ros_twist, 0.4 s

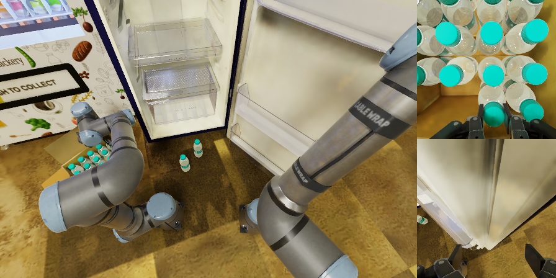R 151 -451 723, 48 1 -88, -1 -100 -2, 88. L 319 567 167, 0 0 -100, 61 79 0, 30. Camera -179 -5 1087, 52 4 -85, 5 -100 -1

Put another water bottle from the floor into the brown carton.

right_twist: {linear: {x: 0.000, y: 0.000, z: 0.000}, angular: {x: 0.00, y: 0.00, z: 0.00}}
right_gripper: {position: 0.088}
left_twist: {linear: {x: 0.000, y: 0.000, z: 0.000}, angular: {x: 0.00, y: 0.00, z: 0.00}}
left_gripper: {position: 0.020}
